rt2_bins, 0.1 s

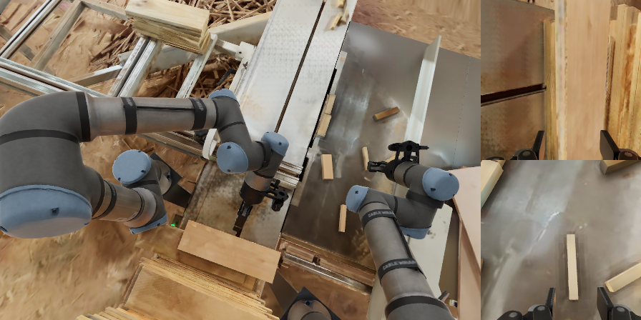R 587 -235 85, 32 27 -91, 64 -77 0, 44. L 91 13 146, -70 -18 -69, -64 -25 72, 55. Camera 73 -10 996, 21 18 -96, 65 -76 0

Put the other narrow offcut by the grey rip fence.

0 128 128 128 128 128 128 128 128 128 128 127 128 127 95
